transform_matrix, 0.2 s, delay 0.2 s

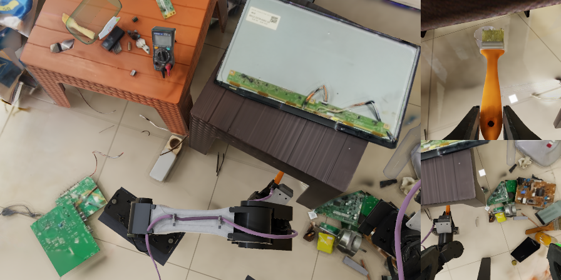R 271 -244 276, 45 0 -89, -1 -100 -1, 90. L 298 -41 -161, 90 9 -43, 1 -98 -17, 19. Camera 53 29 1021, 21 14 -97, 56 -83 0
right matrix: 0.894 -0.011 0.448 0.271 -0.013 -1.000 0.003 -0.244 0.448 -0.009 -0.894 0.276; gripper: 0.090
left matrix: 0.439 0.012 0.898 0.298 -0.150 -0.985 0.087 -0.041 0.886 -0.173 -0.431 -0.161; gripper: 0.019

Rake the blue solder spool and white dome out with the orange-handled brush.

left matrix: 0.607 0.007 0.794 0.233 -0.028 -0.999 0.031 -0.009 0.794 -0.041 -0.607 -0.095; gripper: 0.015
